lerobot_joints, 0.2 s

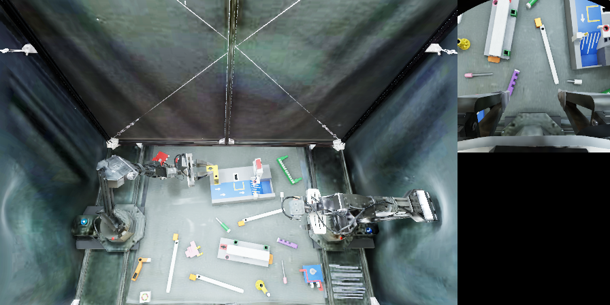R joints 0 -44 32 -1 83 1, -1 -271 254, 2 29 -96, 100 0 2, 62. L joints 51 22 46 47 -74 -16, 242 74 123, 11 -99 0, 99 11 0, 27. Camera -204 28 1219, 43 -3 -90, -1 -100 3
{"right_j1.pos": 0.3, "right_j2.pos": -43.6, "right_j3.pos": 32.2, "right_j4.pos": -0.7, "right_j5.pos": 82.9, "right_j6.pos": 1.0, "right_grip.pos": 100, "left_j1.pos": 51.1, "left_j2.pos": 22.1, "left_j3.pos": 45.5, "left_j4.pos": 46.9, "left_j5.pos": -74.2, "left_j6.pos": -15.8, "left_grip.pos": 43}

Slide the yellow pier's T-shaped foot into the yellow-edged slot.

{"right_j1.pos": 0.3, "right_j2.pos": -43.6, "right_j3.pos": 32.2, "right_j4.pos": -0.7, "right_j5.pos": 82.9, "right_j6.pos": 1.0, "right_grip.pos": 100, "left_j1.pos": 50.8, "left_j2.pos": 22.3, "left_j3.pos": 46.0, "left_j4.pos": 47.2, "left_j5.pos": -74.9, "left_j6.pos": -15.6, "left_grip.pos": 0}
